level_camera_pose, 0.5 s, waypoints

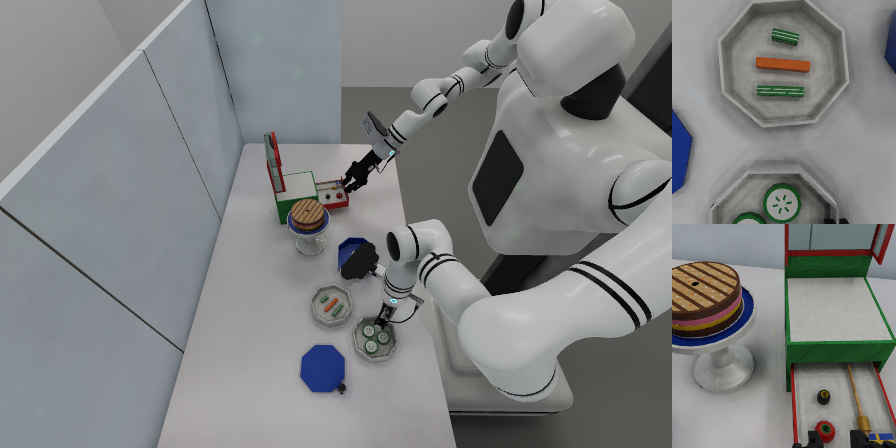R 35 637 679, -63 76 -14, -22 -1 98, 28. L 120 710 282, 0 100 0, 59 0 81, 3. Camera 730, 0 77 64, 100 0 0
R509659420437576486478499598028 L530677320500600500559500581003

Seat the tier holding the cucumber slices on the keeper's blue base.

R509659420437576487478499598029 L529665329500600500561500579000
